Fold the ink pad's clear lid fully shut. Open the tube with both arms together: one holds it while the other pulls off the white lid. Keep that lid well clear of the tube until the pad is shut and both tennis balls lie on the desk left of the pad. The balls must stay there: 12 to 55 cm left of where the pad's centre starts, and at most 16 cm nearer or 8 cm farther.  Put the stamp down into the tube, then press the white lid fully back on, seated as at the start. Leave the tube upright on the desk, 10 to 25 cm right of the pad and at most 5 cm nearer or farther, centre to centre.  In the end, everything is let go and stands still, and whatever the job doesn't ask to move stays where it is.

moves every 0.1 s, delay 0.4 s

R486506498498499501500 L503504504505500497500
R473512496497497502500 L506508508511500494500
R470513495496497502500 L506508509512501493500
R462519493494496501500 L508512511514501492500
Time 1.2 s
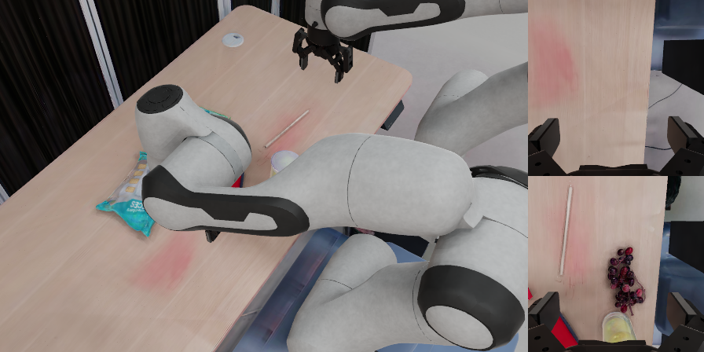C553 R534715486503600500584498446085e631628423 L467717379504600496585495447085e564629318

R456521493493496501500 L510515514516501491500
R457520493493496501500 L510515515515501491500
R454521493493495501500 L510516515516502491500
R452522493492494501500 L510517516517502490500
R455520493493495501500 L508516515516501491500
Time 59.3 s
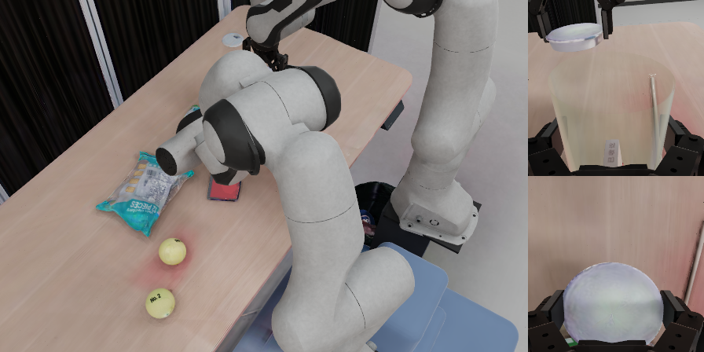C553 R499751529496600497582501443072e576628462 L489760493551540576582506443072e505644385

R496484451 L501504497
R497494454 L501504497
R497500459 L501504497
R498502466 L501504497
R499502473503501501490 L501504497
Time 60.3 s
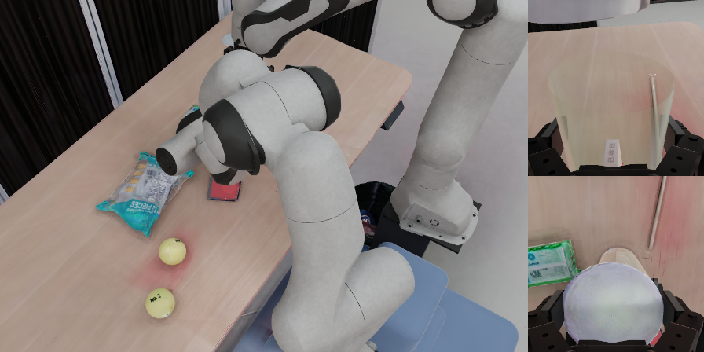C553 R489738496494600496582503444072e587623449 L489760493551540576582506443072e505644385

R502503493503501502490 L501504497
R502503493503501502490 L501504497
R501503494503501502490 L501504497
R501502495502501502490 L501504497
R502501498502502501490 L501504497
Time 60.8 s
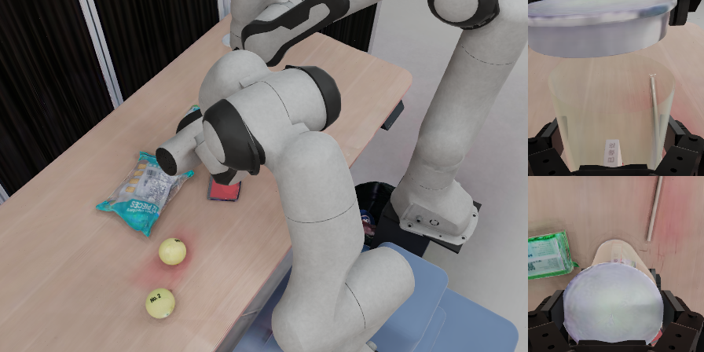C553 R488741493493600497582504443072e587623448 L489760493551540576582506443072e505644385

R502499500502502501490 L501504497
R502499501502502501490 L501504497
R502499501502501501490 L501504497
R502499501 L501504497
R502499501 L501504497
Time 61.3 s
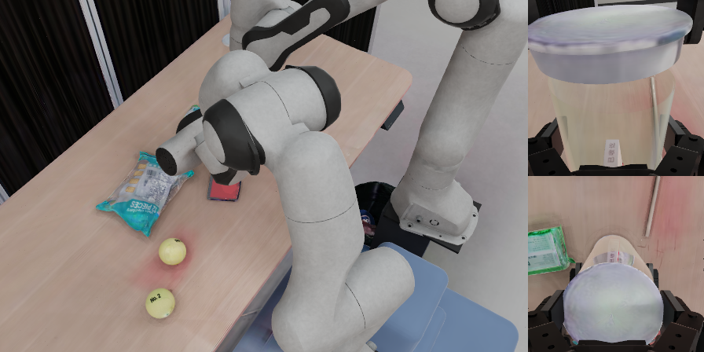C553 R488742491493600497582504443072e587623448 L489760493551540576582506443072e505644385

R502498500 L501504497
R503498501 L501504497
R503497501 L501504497
R503497501 L501504497
R503497502 L501504497
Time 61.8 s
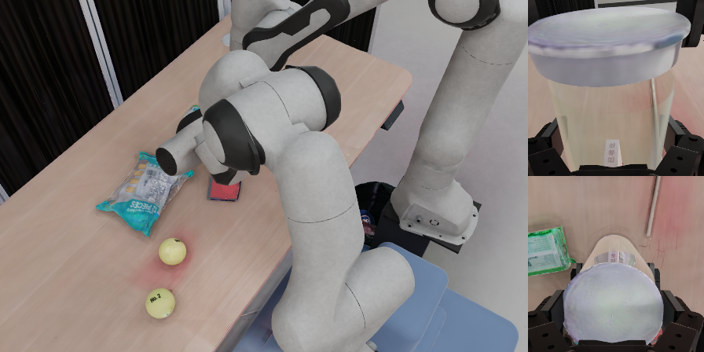C553 R488742491492600497581505442072e587623448 L489760493551540576582506443072e505644385

R502498502 L501504497
R501499502 L501504497
R501500501 L501504497
L501504497
L501504497
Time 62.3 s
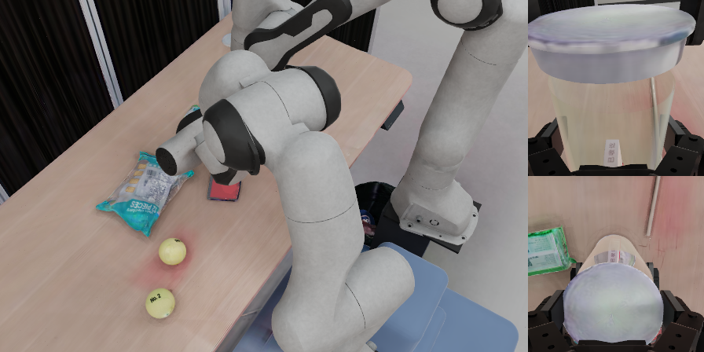C553 R488741491492600498582506442072e587622448 L489760493551540576582506443072e505644385

R501507502 L501502498
R502512503 L501501499
R501516503
R500519503
R497521503
R495522503
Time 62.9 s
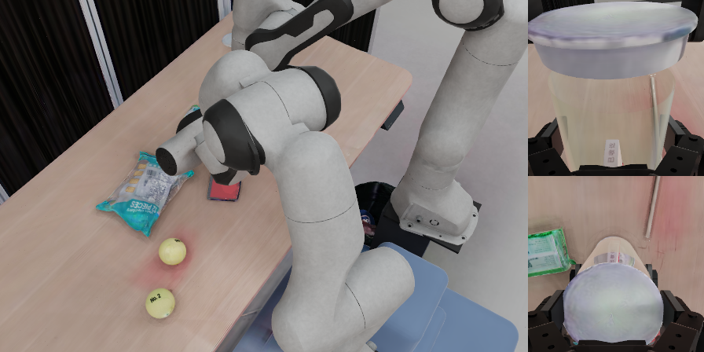C553 R489742491492600499582506442072e588622448 L489760493551540576582506443072e505644385

R494518503
R493514503
R494511503
R495509502 L500501498
R496509502500499499514 L500501498
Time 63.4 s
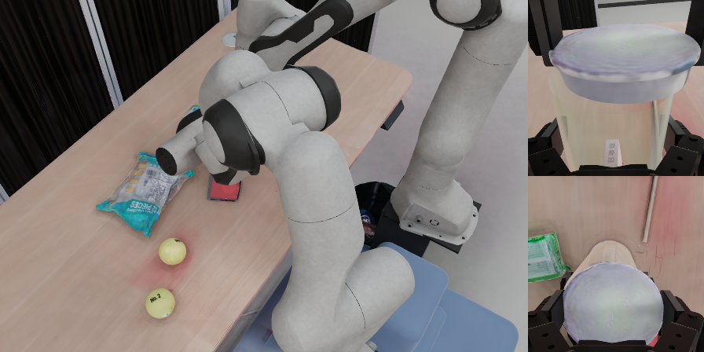C553 R490746491491600499581507442072e587623448 L489760493551540576582506443072e505644385

R496509502500499499513 L500501498
R496509502499500499513 L500501498
R496507502499500499507 L500501498
R495503503 L500501498
R496501502
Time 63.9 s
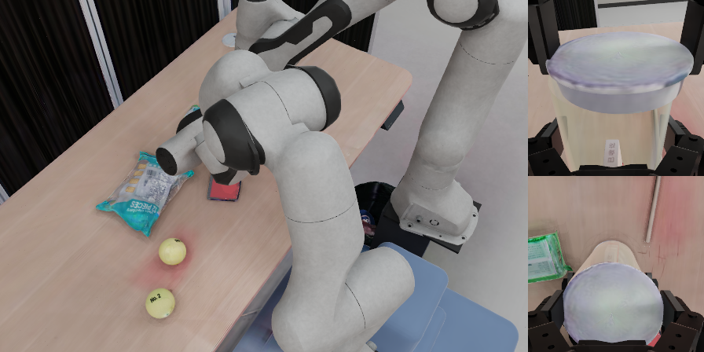C553 R490747491491600500581507442078e586623449 L489760493551540576582506443072e505644385

R497499502
R498498501 L500501498
R499498501 L500501498
R500497500 L500501498
R501497500 L500501498
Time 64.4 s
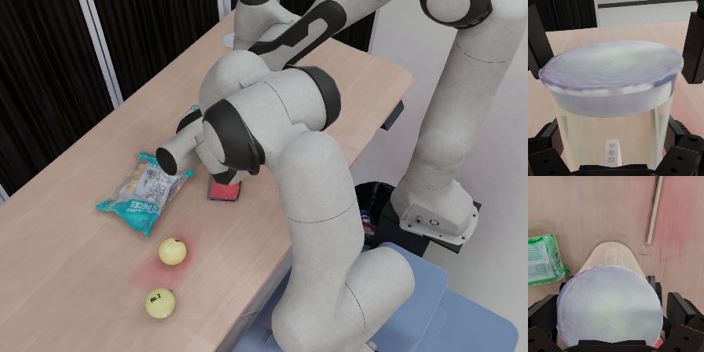C553 R489749492492600499581506442085e583623450 L489760493551540576582506443072e505644385

R501487499 L500501498
R502478499 L500501498
R503469498 L500501498
R505462497 L500501498
R506468497 L500501498
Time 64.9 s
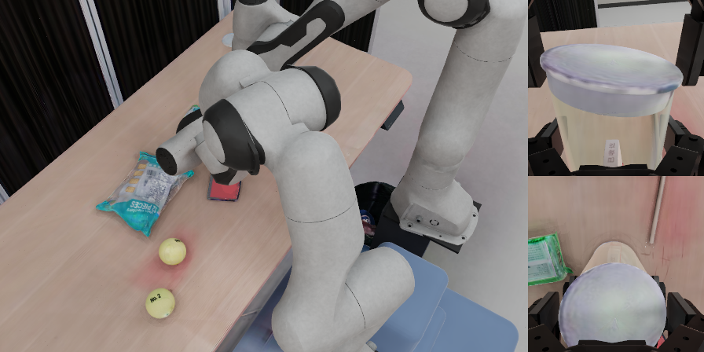C553 R488749492492600499581506442085e583623450 L489760493551540576582506443072e505644385

R507477497 L500501498
R508488496500500500460 L500501498
R508494496500500500460 L500501498
R507497496500500500460 L500501498
R507498497500500500460 L500501498
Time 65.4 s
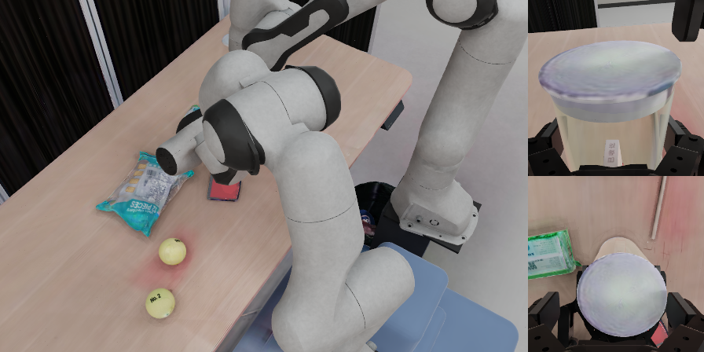C553 R487740492492600499582506443083e586623448 L489760494551540576582506443072e505644385

R506499497500500500460 L500501498
R504499498500500500460 L500501498
R502499499500500500474 L500501498
R500500500500500500488 L500501498
L500501498
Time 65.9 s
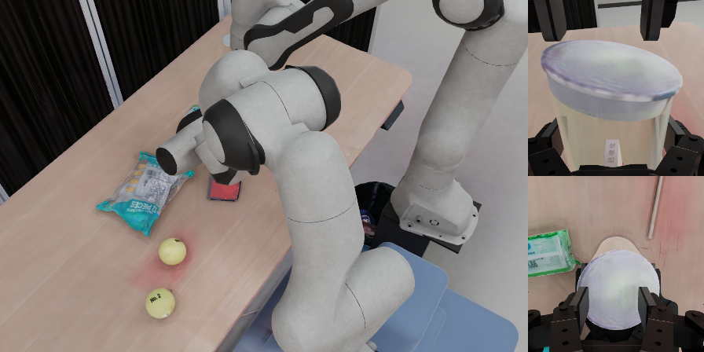C553 R489739492492600499582506443019e588622447 L489760494551540576582506443072e505644385

L500501498
L500501498
L500501498
L500501498
L500501498
L500501498
R498507500 L500501498
R498513500 L500501498
R497519500 L500501498
R495524500 L500501498
R493527501 L500501498
R492528501 L500501498
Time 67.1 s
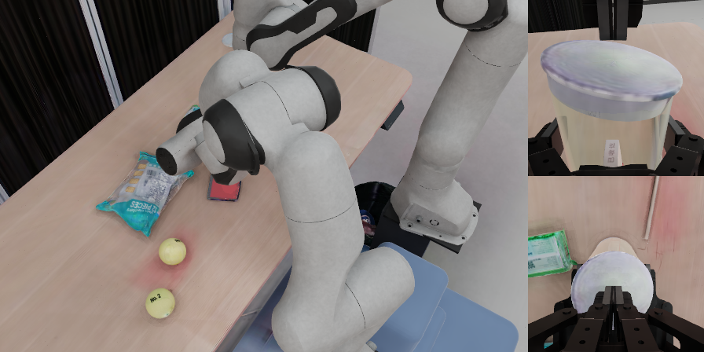C553 R490739491492600499582506442001e589622447 L489760494551540576582506443072e505644385

R493523500 L500501498
R494518500 L500501498
R495517500 L501501498
R495517500 L501501498
R495510500 L501501498
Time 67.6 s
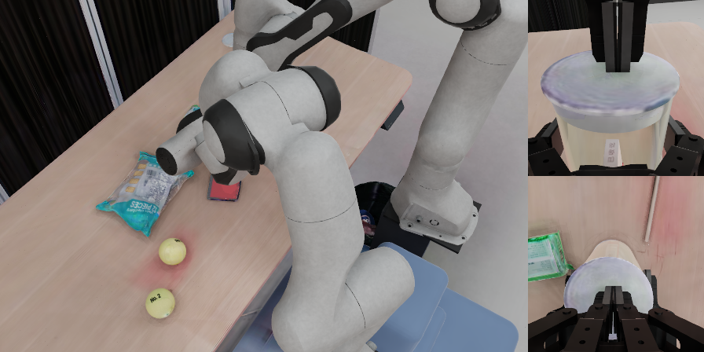C553 R490744491492600499582506442001e587622448 L489760494551540576582506443072e505644385

R496504500 L501501498
R496499500 L501501498
R496499500 L501501498
R497496500 L501501498
R497493500 L501501498
R497490500 L501501498
R498487500 L501501498
R498485500 L501501498
R498485500 L501501498
R498488500 L501501498
R498491500 L501501498
R498494500 L501501498
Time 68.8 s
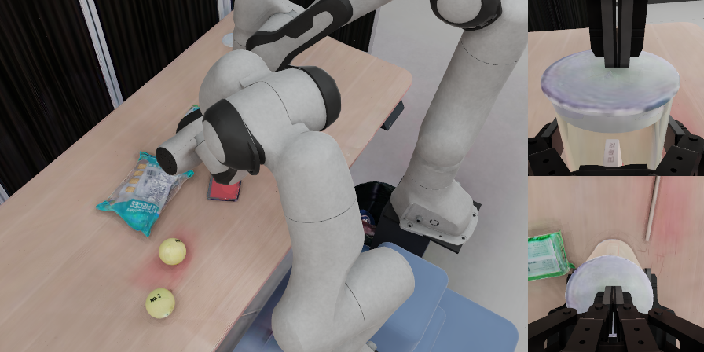C553 R489742491492600499582506442001e588622448 L489760494550540576582505443072e505644385

R498496500 L501501498
R498496500 L501501498
R499497500 L501501498
L501501498
L501501498
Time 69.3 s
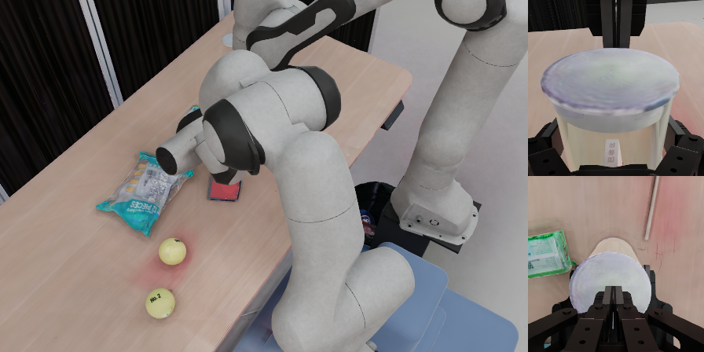C553 R489740491492600499582506443001e589622447 L489760494551540576582505443072e505644385

L501501498
L501501498
L501501498
L501501498500501501514
L501501498500501501513
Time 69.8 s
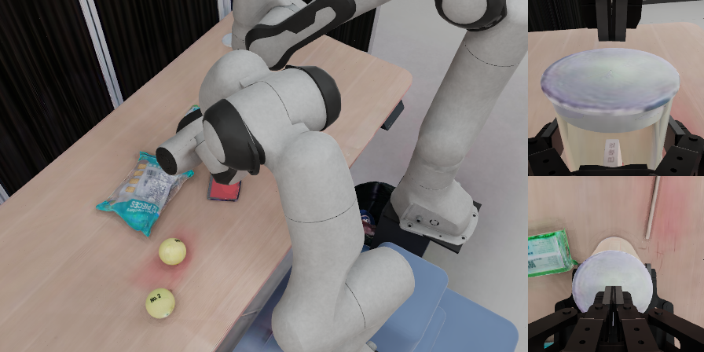C553 R489739492492600499582506443001e589622447 L489760494551540576582505443072e505644385

L501501498500501501513
L501501498500501501509
L502496499
L501493500
L500492501
L500492500
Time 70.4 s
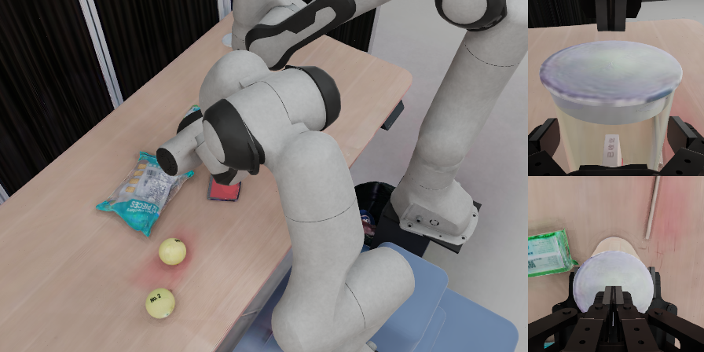C553 R489739492492600499582506443001e589622447 L489762493550541576582505443085e505644386

L500492501
L500493500
L500495500
R503486504500500500540 L497495494
R506472508500500500540 L494494488
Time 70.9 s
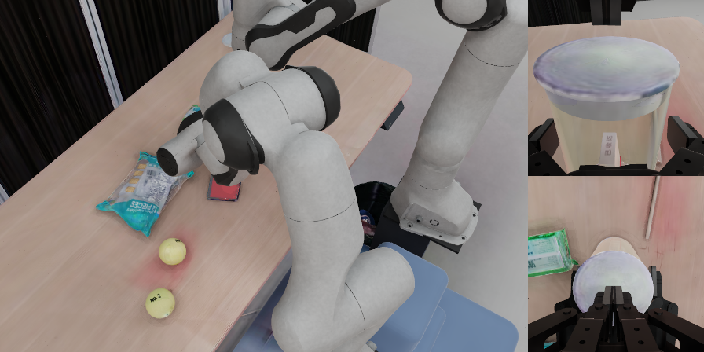C553 R489739491492600499582506443001e589622447 L489761493550541576582506443085e505645386

R507464510500500501540 L493494485
R507456513500500501540 L490488478
R508453514500499501540 L487483473
R507458514500498500540 L487480472
R504472512501498500534 L484475468
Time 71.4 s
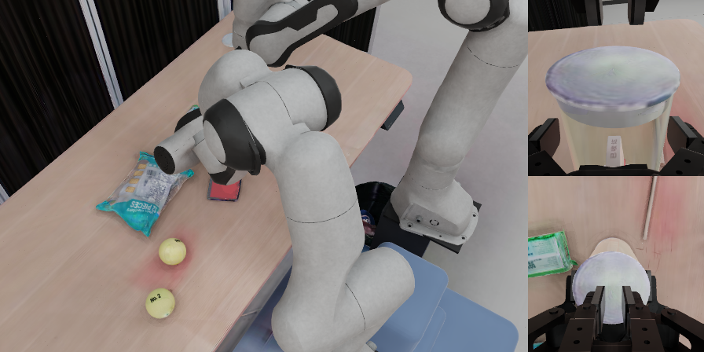C553 R490734492493600499581505442027e592622446 L487759492551541576581507442085e505643384

R501487509501498500522 L485474468500498497500
R500498507501498500511 L486474469499498497500
R500503506 L490479474499498497500
R500504506 L493483478499499497500
R500504506 L495486482499499497500
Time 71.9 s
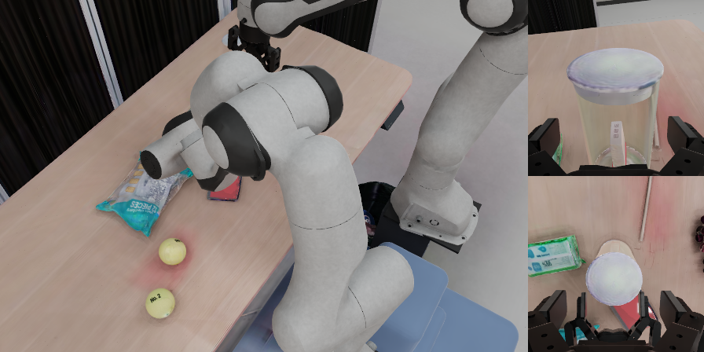C553 R493720495491600499580506441084e599621443 L481753483551541576581509442085e505639379

R499504505 L496489484499499497500
R499504504 L496491486499499497500
R498503502 L497492488
R497503501 L497492489
R497502500 L497492489
